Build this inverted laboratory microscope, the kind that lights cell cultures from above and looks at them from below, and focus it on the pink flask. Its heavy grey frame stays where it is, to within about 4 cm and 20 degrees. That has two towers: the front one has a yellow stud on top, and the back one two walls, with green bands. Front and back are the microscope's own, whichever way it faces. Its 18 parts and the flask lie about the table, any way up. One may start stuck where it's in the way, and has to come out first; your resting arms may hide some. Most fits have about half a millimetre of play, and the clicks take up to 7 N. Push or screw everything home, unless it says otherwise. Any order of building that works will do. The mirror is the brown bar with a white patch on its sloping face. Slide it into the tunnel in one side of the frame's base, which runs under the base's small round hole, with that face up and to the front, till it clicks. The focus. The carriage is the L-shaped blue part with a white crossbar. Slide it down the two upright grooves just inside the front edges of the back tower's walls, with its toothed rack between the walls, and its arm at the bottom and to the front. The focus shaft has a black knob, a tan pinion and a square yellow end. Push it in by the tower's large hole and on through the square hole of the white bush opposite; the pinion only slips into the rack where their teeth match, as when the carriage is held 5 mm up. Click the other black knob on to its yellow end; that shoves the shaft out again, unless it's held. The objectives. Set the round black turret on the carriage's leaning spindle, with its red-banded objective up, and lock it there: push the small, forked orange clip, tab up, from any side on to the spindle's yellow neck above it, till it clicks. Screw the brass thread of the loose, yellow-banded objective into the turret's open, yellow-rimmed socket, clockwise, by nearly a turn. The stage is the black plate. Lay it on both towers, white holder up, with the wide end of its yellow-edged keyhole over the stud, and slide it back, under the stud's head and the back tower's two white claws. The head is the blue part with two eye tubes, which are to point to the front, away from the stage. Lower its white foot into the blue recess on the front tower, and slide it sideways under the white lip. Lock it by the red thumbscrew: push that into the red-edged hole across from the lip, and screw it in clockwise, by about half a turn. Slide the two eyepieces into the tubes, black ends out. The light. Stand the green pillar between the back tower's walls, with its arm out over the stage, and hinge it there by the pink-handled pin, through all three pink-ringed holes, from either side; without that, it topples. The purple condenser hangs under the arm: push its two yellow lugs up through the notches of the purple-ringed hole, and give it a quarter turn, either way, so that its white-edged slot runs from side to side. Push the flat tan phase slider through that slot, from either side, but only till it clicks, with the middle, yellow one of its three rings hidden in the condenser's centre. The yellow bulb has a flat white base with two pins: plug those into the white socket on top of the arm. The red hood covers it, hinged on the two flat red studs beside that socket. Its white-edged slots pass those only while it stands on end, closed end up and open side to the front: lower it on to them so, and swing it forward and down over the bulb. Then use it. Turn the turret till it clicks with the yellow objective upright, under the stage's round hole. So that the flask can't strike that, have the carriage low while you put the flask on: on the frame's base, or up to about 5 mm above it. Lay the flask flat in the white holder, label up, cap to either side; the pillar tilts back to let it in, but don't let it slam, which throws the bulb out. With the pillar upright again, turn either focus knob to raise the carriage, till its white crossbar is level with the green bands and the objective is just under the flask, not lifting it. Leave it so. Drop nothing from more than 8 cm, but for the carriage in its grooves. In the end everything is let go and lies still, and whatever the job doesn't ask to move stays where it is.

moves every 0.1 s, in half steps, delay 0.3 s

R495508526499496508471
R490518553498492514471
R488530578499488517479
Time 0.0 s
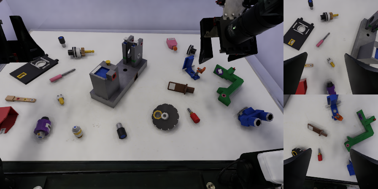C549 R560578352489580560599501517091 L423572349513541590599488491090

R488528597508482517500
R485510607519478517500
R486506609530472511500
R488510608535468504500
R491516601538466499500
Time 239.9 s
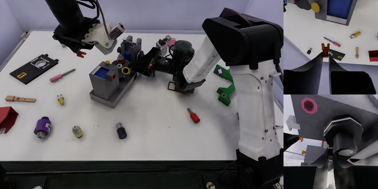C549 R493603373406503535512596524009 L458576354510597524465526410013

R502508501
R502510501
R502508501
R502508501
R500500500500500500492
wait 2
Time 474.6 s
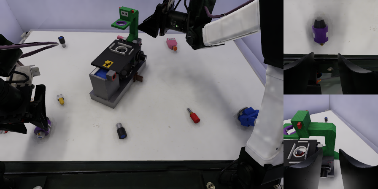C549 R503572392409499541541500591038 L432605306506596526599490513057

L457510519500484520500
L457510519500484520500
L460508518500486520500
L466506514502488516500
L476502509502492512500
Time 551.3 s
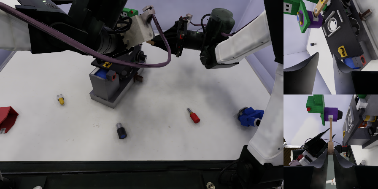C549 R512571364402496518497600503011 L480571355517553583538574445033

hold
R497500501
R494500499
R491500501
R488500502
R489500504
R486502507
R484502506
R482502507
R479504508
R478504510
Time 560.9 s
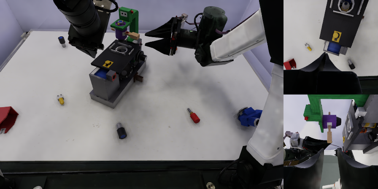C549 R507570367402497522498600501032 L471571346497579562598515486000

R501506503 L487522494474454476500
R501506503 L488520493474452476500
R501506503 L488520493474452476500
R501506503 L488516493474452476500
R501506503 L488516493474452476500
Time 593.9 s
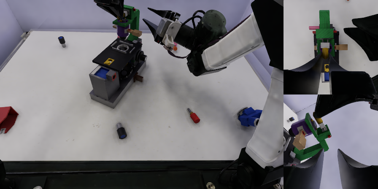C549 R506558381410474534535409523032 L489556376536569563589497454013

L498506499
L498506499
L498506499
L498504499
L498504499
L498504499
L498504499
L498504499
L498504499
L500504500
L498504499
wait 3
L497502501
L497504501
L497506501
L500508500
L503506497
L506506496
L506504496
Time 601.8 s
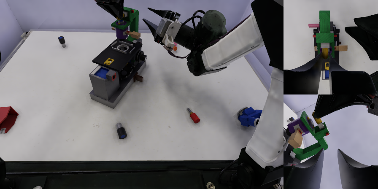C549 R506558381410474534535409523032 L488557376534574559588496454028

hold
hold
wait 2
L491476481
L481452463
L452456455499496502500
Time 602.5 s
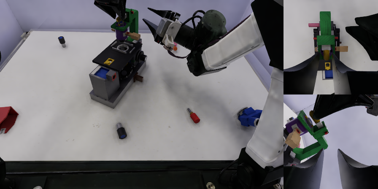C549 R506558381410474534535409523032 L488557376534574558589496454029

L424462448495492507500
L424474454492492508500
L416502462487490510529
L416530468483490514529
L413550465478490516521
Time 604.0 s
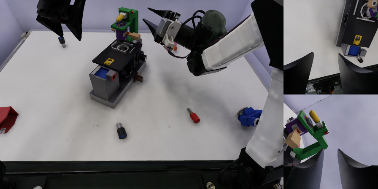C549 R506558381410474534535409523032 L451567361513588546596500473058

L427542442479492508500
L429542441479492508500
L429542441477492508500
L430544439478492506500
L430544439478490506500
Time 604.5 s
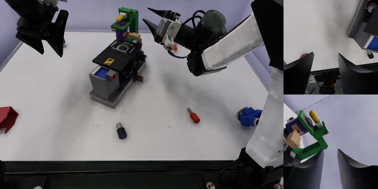C549 R506558381410474534535409523032 L437576352505593536598502482058

L430542439476490505500
L433540443477488503500
L432540445475488502500
L428540445474486500500
L426538449475486498500
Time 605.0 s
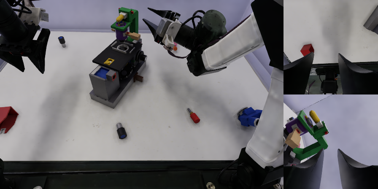C549 R506558381410474534535409523032 L423585343499597525600503493058

L425538452475484498500
L429544452474484495500
L439548454473486493500
L448548458473490493500
L470536469479496493500
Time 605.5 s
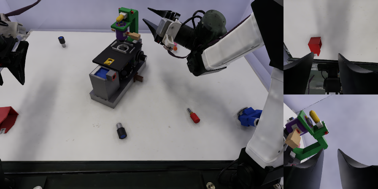C549 R506558381410474534535409523032 L405592335495599514599503510058

L481532474483500493500
L488532477485502494500
L487534475483500493500
L489534476484500491500
L494530478486502492500
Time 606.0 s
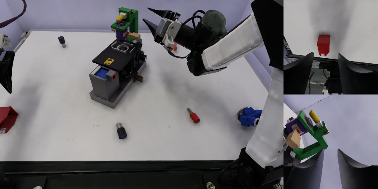C549 R506558381410474534535409523032 L397597331496600507598503518058

L498528480488502493500
L502528481488504493500
L503524482488504493500
L505524483488504493500
L507524483488504493500
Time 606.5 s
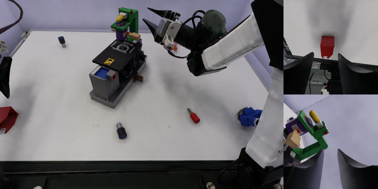C549 R506558381410474534535409523032 L394601330496600505598503521058

L507520483488504493500
L507518483488504493500
L507514483488504493500
L508512482488504493500
L509512480488504493500
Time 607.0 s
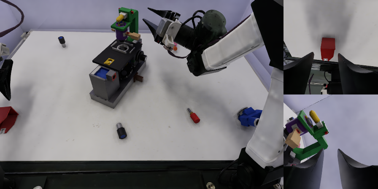C549 R506558381410474534535409523032 L394603330497600504598502521058

L509512480488504493500
L508510482487504494500
L507506483489504495500
L506500487493502497500
L504496491
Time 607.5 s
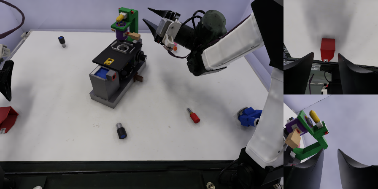C549 R506558381410474534535409523032 L394605329498600502598501520058

L503496497
L500496500
L499496502
L499496502
L498496504
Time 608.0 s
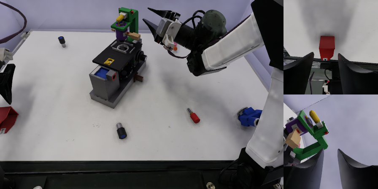C549 R506558381410474534535409523032 L395605327500600498598500519058

L498496504
L498496504
L498496504
L498496504
L498496504
L498498504
L498498504
L498498504
L498496504
L498498504
L498502504
L500510504
L500516504
L500520504
L502526501
L503532497
L504534495
L503536497
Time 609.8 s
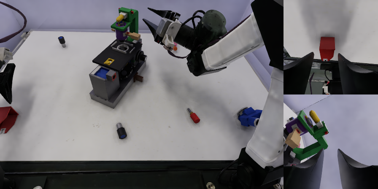C549 R506558381410474534535409523032 L395606328499600500598501519058

L503536499
L503538497
L504534495
L504536495
L504538495
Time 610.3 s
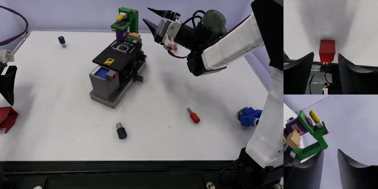C549 R506558381410474534535409523032 L394609328499600501598501519058

L504542495
L505540493
L505540493
L505538493
L505534493
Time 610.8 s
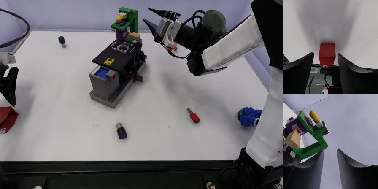C549 R506558381410474534535409523032 L394611329499600502598501519058

L506530492
L506528492
L507526490
L507526490
L507524490
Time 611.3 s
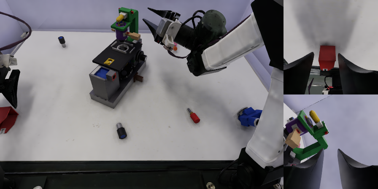C549 R506558381410474534535409523032 L394613329499600502598501519058

L506522492
L502512494
L501504498
hold
hold
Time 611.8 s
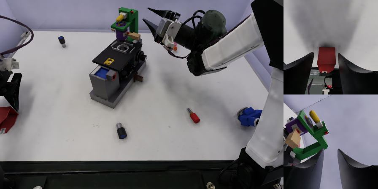C549 R506558381410474534535409523032 L395616327500600499598500519058

L500498500502500501460
L500498500502500501460
L500498500502500501460
L500498500502500501460
L500498500502500501460
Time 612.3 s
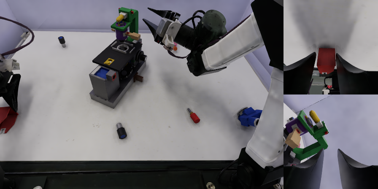C549 R506558381410474534535409523032 L395616328500600499598501519044

L500498500502500501460
hold
hold
hold
hold
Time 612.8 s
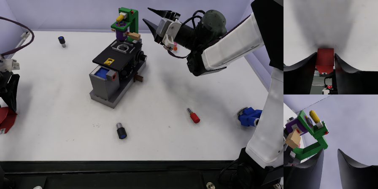C549 R506558381410474534535409523032 L395616328499600499598501519041

hold
R503494512489502500500 L500486500
R507488525478504499500 L500472500
R514480539463508499500 L504452511506502501490
R519464543454510502500 L510432522514504502490
R525452539454512502500 L520422545529508504490
R530454532455512503500 L527418568540512504490
R526470524460510502500 L536418579549516504490
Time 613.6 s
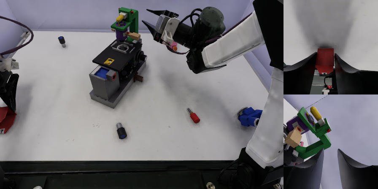C549 R506560384409479537534411532032 L395615327499600500598501519041

R523486518464508502500 L539420586554516501490
R517492512475506502500 L541418592558516501490
R513486506484506502500 L544416591559518499490
R513476501494504504500 L533436571544514499490
R511468500 L535438565544514499490
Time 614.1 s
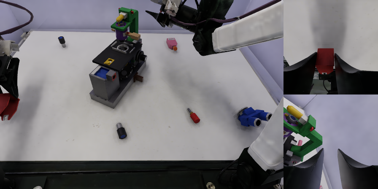C549 R509556389411488545536421550032 L402602336497597525599500510041

R510462498 L538434562545514497490
R510460498503504503500 L535442554538512497490
R509462499505504504500 L541432552543516497490
R505470498 L545430552545518496490
R502488501 L539442545538516497490
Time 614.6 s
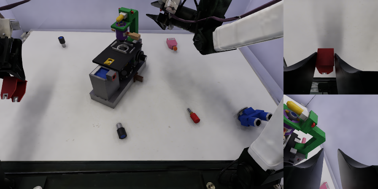C549 R510557390412490546536423553032 L408591346500588548600499501041

R501506503 L546430546541518496490
R499510502 L547420547545518496490
R499508502 L543430542539516495490
R499508502 L549422538544518495490
R499508502 L551414537546518494490
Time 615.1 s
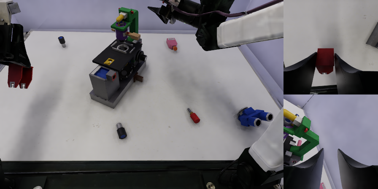C549 R510552389413488547538423551032 L415581350506576564600498492041

R499508502 L547424533542516494490
R499508502 L551414528544520493490
R499508502 L554408527547520492490
R499508502 L548418525542518494490
R499508502 L554410521543522492490
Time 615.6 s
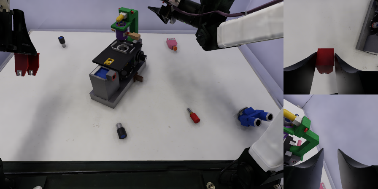C549 R510552389413488547538423551032 L423571352514563576599498483041

R499508502 L557404518545522491490
R500508500 L551416518541520491490
R500504500 L558410512543524492490
L561404509545524491490
L555414509541522491490
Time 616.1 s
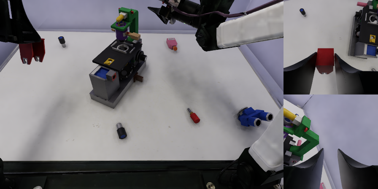C549 R510552390413488547538423551032 L431560353525547585596499472041

L562410503543526490490
L564406499544526489490
L558414501539524491490
L565410495542528490490
L567408492542530488490
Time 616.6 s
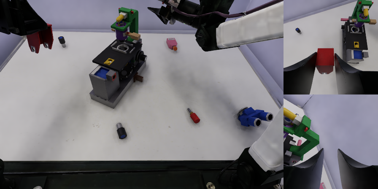C549 R510552390413488547538423551032 L441549351537529588592501460041

L560418493538526488490
L567418485538530488490
L573416483540532487490
L565426486535528489490
L573430483536532487490
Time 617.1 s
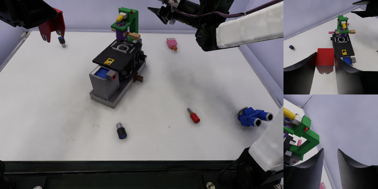C549 R510552390413488547538423551032 L452540348552513584585504447041

L578432481536534487490
L570442484532530487490
L578452486527534488490
L582460487525536487490
L577466488524534489490
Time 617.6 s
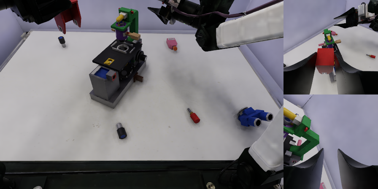C549 R510552390413488547538423551032 L464532344568498574574508433041

L584480486521534492490
L584486486519534491490
L589490486517534490490
L587504490514534493490
L583512490511532494490
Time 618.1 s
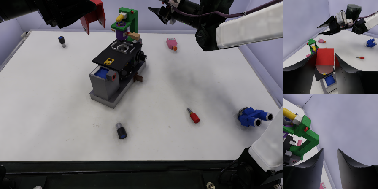C549 R510552390413488547538423551032 L479532341581491558559511420041

L584516488509532493490
L559504490509522493490
L557510490509522493490
L557514490509522495490
L569528486507524494490
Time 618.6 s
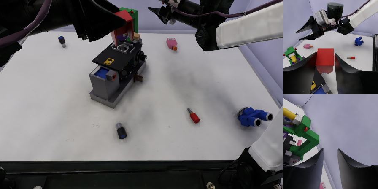C549 R510552390413488547538423551032 L495540338591491540541510409041

L554524491504520495490
L551526487504518495490
L550522485506520496490
L561530479506524496490
L549526482504520495490
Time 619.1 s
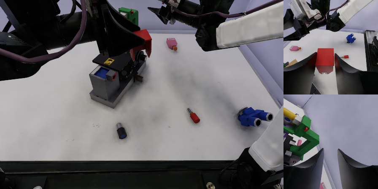C549 R510552390413488547538423551032 L505550336596494528528507404041

L547532481503518497490
L545530476504518495490
L557538470504524495490
L545530476504518495490
L542536474503518497490
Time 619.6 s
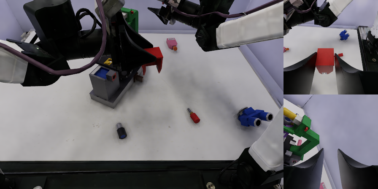C549 R510553390413488547538423551032 L514559332598496517517505402041

L539534469504520495490
L547542462504524495490
L539536471504518495490
L533540469502518496490
L533536464502520494490
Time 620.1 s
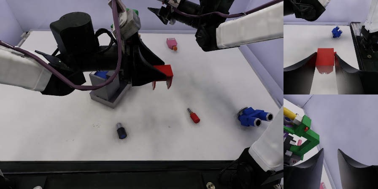C549 R510553390413488547538423551032 L521570326600499505505502400041

L538544458502524494490
L532536466502520494490
L527540464502520496490
L526538461504520495490
L525536463505518493490
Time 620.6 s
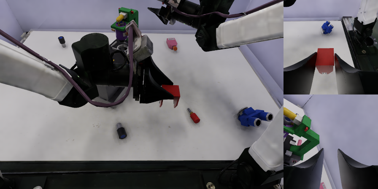C549 R510553390413488547538423551032 L526580320600501494495498400041

L521544461504518495490
L514542467502518494490
L508526486505514493490
L504514502506510492490
L504508511506506492490
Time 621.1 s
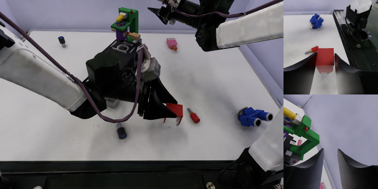C549 R510553390413488547538423551032 L529592312599504484484494401041

L507506514508504491490
L511510520508502492490
L514510523508502492490
L514500523508500491490
L516494524509500489490
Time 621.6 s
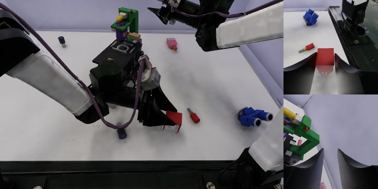C549 R510553390413488547538423551032 L529597311598504479479493402041

L519488528510500487490
L520490528509500489490
L520494530508500491490
L518500529508500492490
L515500526508498492490
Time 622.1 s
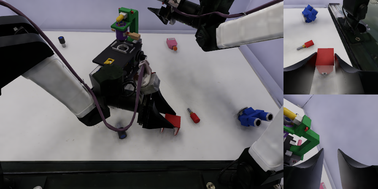C549 R510553390413488547538423551032 L530600311598504478479493403041

L513498525507498494490
L512498523504498495490
L512498523504498495490
L512498523504498495490
L512498523504498495490
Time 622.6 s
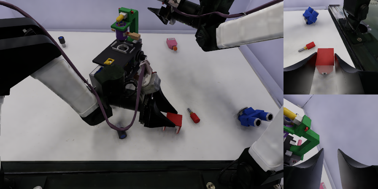C549 R510553390413488547538423551032 L531600312597502478478494403041

L508498521504498495490
L505498513
L501498507
hold
hold
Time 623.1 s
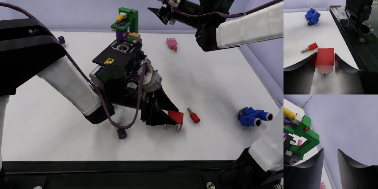C549 R510553390413488547538423551032 L532600314598501478478496403041

hold
R505504478489494495528 L500498500502498501519
R511508459481490489528 L500498500502498501519
R520514433471486487520 L500500500502500501518
R525508413467482486500
